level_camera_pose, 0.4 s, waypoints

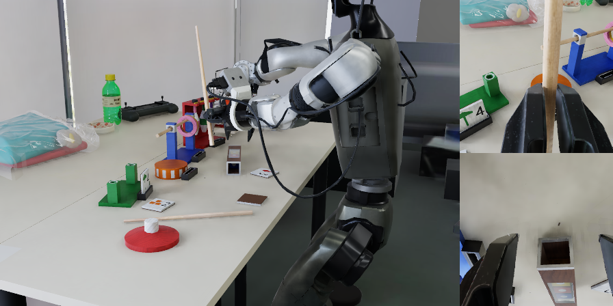R 23 357 1409, -10 93 -35, 98 2 -20, 51. L -41 231 1089, -68 19 71, 72 -1 69, 7. Camera 400, 0 27 96, 100 0 0
R506589602490593465598502480051 L490558522432519571572499569007

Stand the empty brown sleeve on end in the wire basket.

R503584593498590457600500497052 L490558522432519571572499569000
